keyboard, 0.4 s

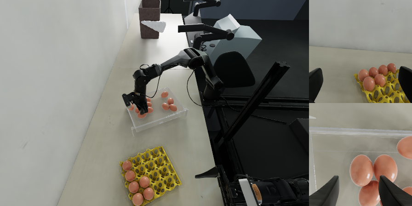R -80 642 525, -7 100 -2, -41 -1 91, 48. L 149 512 83, -99 12 -3, -4 -5 100, 98. Camera 736, 0 75 67, 100 0 0

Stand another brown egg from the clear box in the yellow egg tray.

R> d2 f29 i4 x1
